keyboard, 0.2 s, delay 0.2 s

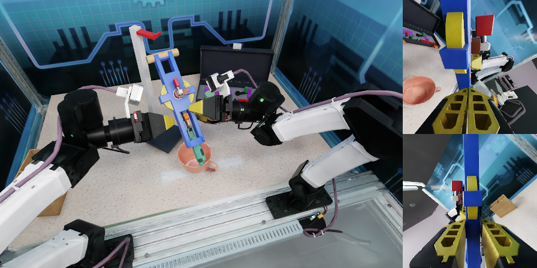R -24 387 425, -95 -25 -20, -32 74 59, 22. L -75 387 379, 92 12 37, 34 -73 -60, 0. Camera 694, 0 75 66, 100 0 0

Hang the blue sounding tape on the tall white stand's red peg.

R> x22
